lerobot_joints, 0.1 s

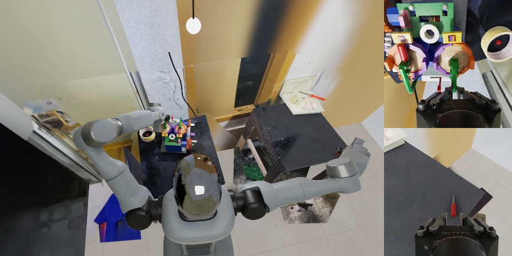R joints -91 -17 -6 52 130 -24 -14, 309 -935 69, 38 -41 -83, -67 -74 6, 27. L joints 106 68 -54 -103 15 -17 25, 590 145 189, 50 -8 -86, 14 99 -1, 10. Camera -173 16 1247, 54 -3 -84, -8 -100 -2
{"right_j1.pos": -90.8, "right_j2.pos": -17.3, "right_j3.pos": -6.2, "right_j4.pos": 52.3, "right_j5.pos": 130.1, "right_j6.pos": -23.6, "right_j7.pos": -13.7, "right_grip.pos": 27, "left_j1.pos": 106.4, "left_j2.pos": 67.8, "left_j3.pos": -54.5, "left_j4.pos": -103.3, "left_j5.pos": 14.9, "left_j6.pos": -17.0, "left_j7.pos": 24.9, "left_grip.pos": 10}

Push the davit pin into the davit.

{"right_j1.pos": -105.6, "right_j2.pos": -10.8, "right_j3.pos": 14.8, "right_j4.pos": 44.6, "right_j5.pos": 123.0, "right_j6.pos": -26.6, "right_j7.pos": -13.8, "right_grip.pos": 27, "left_j1.pos": 106.4, "left_j2.pos": 67.8, "left_j3.pos": -54.5, "left_j4.pos": -103.3, "left_j5.pos": 14.9, "left_j6.pos": -17.0, "left_j7.pos": 24.9, "left_grip.pos": 0}
